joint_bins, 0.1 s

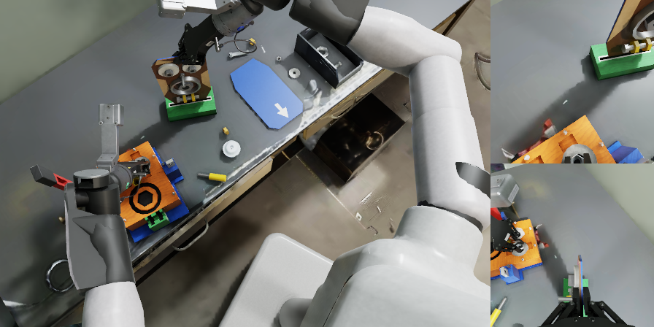R joints 48 67 -37 -86 39 46 46, 555 -323 251, 56 43 -71, 64 -76 5, 4. L joints -70 2 82 -49 -53 50 -22, 568 -109 77, 24 -44 -87, -87 -50 1, 17. Camera 193 22 965, 16 -28 -95, -87 -49 0

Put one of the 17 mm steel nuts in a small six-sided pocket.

127 128 128 128 128 127 128 0 128 128 128 128 128 128 128 0
